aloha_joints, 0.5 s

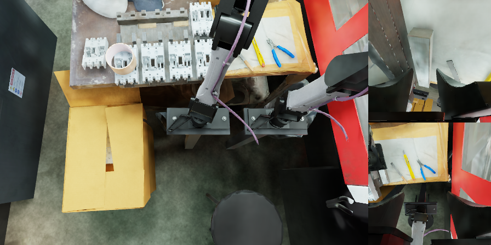R joints -11 86 111 -88 -5 -10, 274 -187 306, 46 0 -89, 0 -100 0, 87. L joints -20 114 82 -64 -12 -25, 298 51 40, -2 22 -98, 7 -97 -22, 45. Camera -187 218 795, 22 -3 -98, -1 -100 3
[-0.352, 1.990, 1.428, -1.110, -0.201, -0.440, 0.52, -0.191, 1.503, 1.946, -1.543, -0.086, -0.179, 1.00]

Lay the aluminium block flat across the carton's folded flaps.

[-0.350, 2.015, 1.463, -1.123, -0.232, -0.441, 0.51, -0.191, 1.503, 1.946, -1.543, -0.086, -0.179, 1.00]
